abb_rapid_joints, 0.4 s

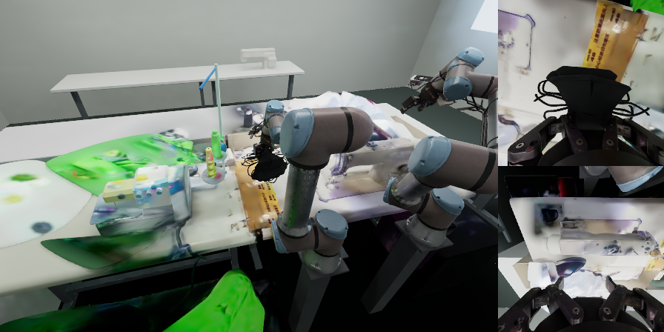R joints 45 -127 112 -95 -71 -41, 372 -311 571, 47 -1 -88, 1 100 0, 87. L joints 83 -91 119 -131 -85 -18, 511 344 332, 24 5 -97, -21 98 0, 61. Camera -459 662 1048, 77 -19 -61, -24 -97 0
T_ROB_R: MoveAbsJ [44.9,-127.0,111.5,-95.2,-71.1,-40.6], vmax, fine, tool0;
T_ROB_R: g_MoveTo 87.3;
T_ROB_L: MoveAbsJ [83.0,-91.1,119.0,-131.1,-85.4,-18.1], vmax, fine, tool0;
T_ROB_L: g_MoveTo 61.1;

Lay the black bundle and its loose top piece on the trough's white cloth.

T_ROB_L: MoveAbsJ [82.8,-91.4,117.9,-129.7,-85.3,-18.4], vmax, fine, tool0;
T_ROB_L: g_MoveTo 20.6;
